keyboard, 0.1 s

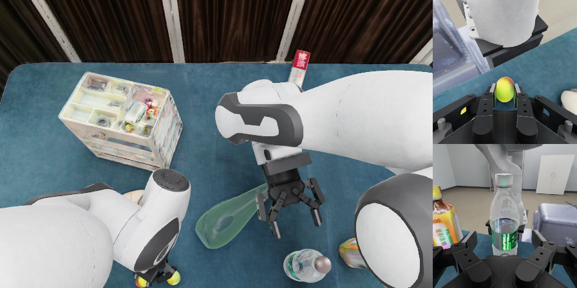R 176 711 84, 27 26 -93, -96 -1 -28, 85. L -173 822 -11, -28 82 -50, -86 1 50, 25. Camera 860, 0 93 37, 100 0 0

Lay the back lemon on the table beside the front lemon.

L> x25
